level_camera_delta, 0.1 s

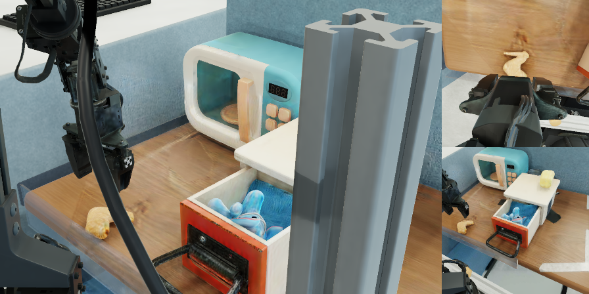R -142 333 549, -1 100 -1, 83 0 -55, 49. Camera 403, 0 47 88, 100 0 0

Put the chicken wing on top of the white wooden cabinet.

R499508501499500499501
